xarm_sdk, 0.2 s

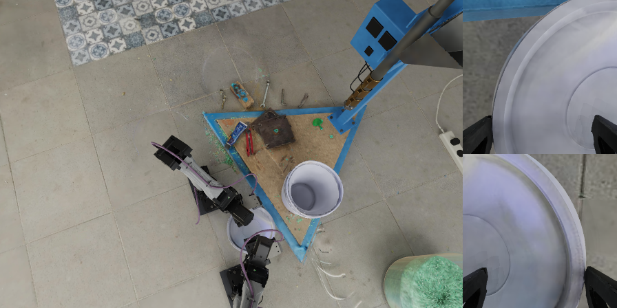R 127 -77 43, 23 29 -93, 3 -96 -29, 73. L 124 66 45, 31 -25 -92, 6 -96 28, 72. Camera 42 10 1262, 10 26 -96, 94 -35 0
right.set_servo_cartesian([126.8, -77.3, 43.5, -162.9, -13.4, -2.0])
right.set_gripper_position(690)
left.set_servo_cartesian([123.9, 65.8, 45.4, 162.9, -16.4, 8.6])
left.set_gripper_position(687)

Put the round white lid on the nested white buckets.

right.set_servo_cartesian([133.7, -66.3, 124.3, -159.4, -14.0, -0.9])
right.set_gripper_position(681)
left.set_servo_cartesian([127.5, 48.9, 125.8, 158.8, -15.3, 8.7])
left.set_gripper_position(680)
